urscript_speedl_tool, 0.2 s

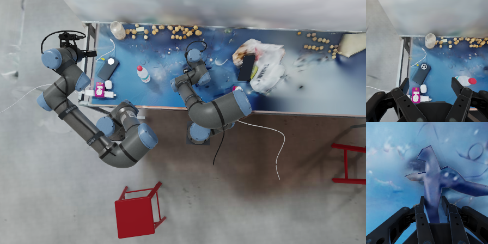R 34 1491 499, 0 100 0, 98 0 19, 38. L -531 1111 491, 3 88 48, 100 -2 -3, 88. Camera 1540, -2 99 11, 100 2 0

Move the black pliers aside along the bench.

speedl(in_tool([-0.113, 0.263, 0.008, 0.00, 0.00, 0.00]), a=5) # right
rq_move(254) # right
speedl(in_tool([0.000, 0.000, 0.000, 0.00, 0.00, 0.00]), a=5) # left
rq_move(0) # left
